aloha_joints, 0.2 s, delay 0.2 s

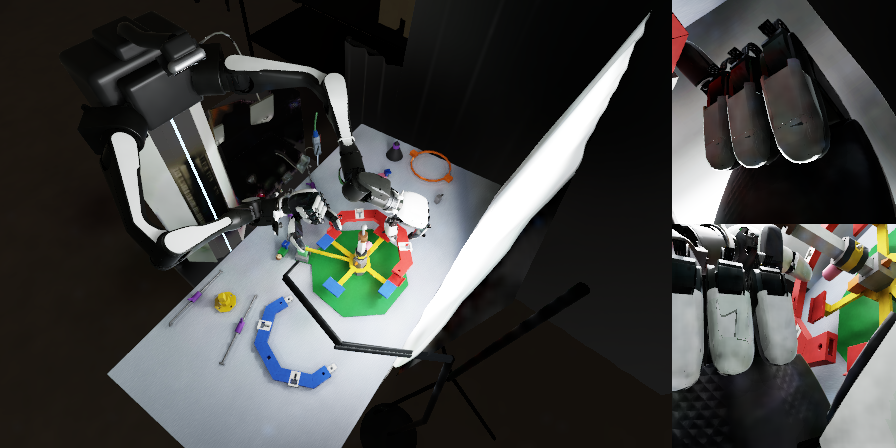R joints -39 -100 59 -148 -74 -32, 433 43 205, 91 -27 -31, -37 -86 -35, 90, tips 35 125 70, 36 9 77, 23 74 8, 39 72 -5, 53 72 -17. L joints 10 -84 90 -115 -69 153, 581 233 127, 35 -36 -86, 70 71 -1, 30, tips 30 -100 72, 31 -44 74, 20 -74 9, 32 -73 -5, 47 -73 -20. Camera 792 -290 1024, -36 40 -84, 74 67 0
[0.168, -1.462, 1.576, -2.002, -1.198, 2.664, 0.32, 0.030, -0.100, 0.072, 0.031, -0.044, 0.074, 0.020, -0.074, 0.009, 0.032, -0.073, -0.005, 0.047, -0.073, -0.020, -0.678, -1.751, 1.028, -2.588, -1.295, -0.550, 0.95, 0.035, 0.125, 0.070, 0.036, 0.009, 0.077, 0.023, 0.074, 0.008, 0.039, 0.072, -0.005, 0.053, 0.072, -0.017]

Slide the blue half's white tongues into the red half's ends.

[0.197, -1.504, 1.604, -1.983, -1.212, 2.631, 0.00, 0.030, -0.100, 0.072, 0.031, -0.044, 0.074, 0.020, -0.074, 0.009, 0.032, -0.073, -0.005, 0.047, -0.073, -0.020, -0.678, -1.751, 1.028, -2.588, -1.295, -0.550, 1.00, 0.035, 0.125, 0.070, 0.036, 0.009, 0.077, 0.023, 0.074, 0.008, 0.039, 0.072, -0.005, 0.053, 0.072, -0.017]
